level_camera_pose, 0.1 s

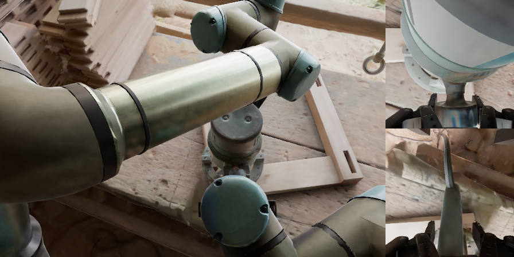R 44 614 173, 7 96 27, -100 7 2, 56. L 47 638 417, -21 94 -26, -98 -21 3, 53. Camera 768, -7 85 52, 100 8 0
R511653293507596527400507502056 L512660354479594474402479503053

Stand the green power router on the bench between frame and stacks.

R511654293507596529400506502056 L512660354479594474402479503012
